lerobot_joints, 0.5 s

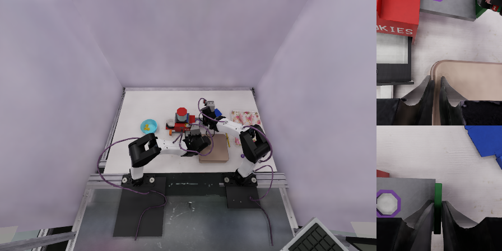R joints 33 100 61 -9 25 23, 391 -126 87, 75 -3 -67, -2 -100 3, 8. L joints -68 109 62 -1 -49 -57, 266 -61 72, 86 -13 -49, 1 -96 27, 11. Camera -164 14 945, 51 -1 -86, 0 -100 1
{"right_j1.pos": 32.9, "right_j2.pos": 100.1, "right_j3.pos": 61.1, "right_j4.pos": -9.1, "right_j5.pos": 24.9, "right_j6.pos": 23.4, "right_grip.pos": 10, "left_j1.pos": -68.0, "left_j2.pos": 108.6, "left_j3.pos": 61.6, "left_j4.pos": -0.7, "left_j5.pos": -48.6, "left_j6.pos": -57.2, "left_grip.pos": 13}

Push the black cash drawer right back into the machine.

{"right_j1.pos": 33.3, "right_j2.pos": 100.7, "right_j3.pos": 61.2, "right_j4.pos": -7.1, "right_j5.pos": 25.5, "right_j6.pos": 24.2, "right_grip.pos": 0, "left_j1.pos": -67.9, "left_j2.pos": 109.0, "left_j3.pos": 60.6, "left_j4.pos": -6.2, "left_j5.pos": -48.0, "left_j6.pos": -56.3, "left_grip.pos": 0}
